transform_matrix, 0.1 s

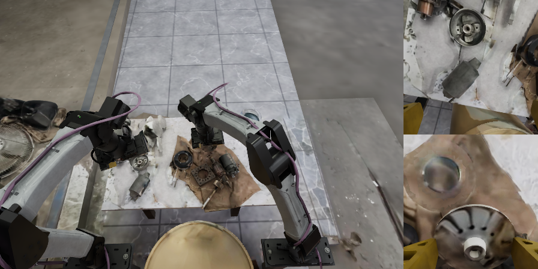R 370 -49 71, 16 -11 -98, 7 -99 13, 60. L 259 209 181, 21 -8 -97, 33 -93 15, 91. Camera -122 -24 846, 57 0 -82, -3 -100 -2
right matrix: 0.985 0.072 0.157 0.370 0.090 -0.990 -0.113 -0.049 0.147 0.125 -0.981 0.071; gripper: 0.060
left matrix: 0.921 0.326 0.212 0.259 0.349 -0.933 -0.082 0.209 0.171 0.150 -0.974 0.181; gripper: 0.091

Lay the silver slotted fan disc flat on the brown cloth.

right matrix: 0.987 0.062 0.146 0.401 0.066 -0.997 -0.026 -0.040 0.144 0.036 -0.989 0.056; gripper: 0.019
left matrix: 0.921 0.326 0.214 0.259 0.349 -0.933 -0.083 0.209 0.172 0.151 -0.973 0.181
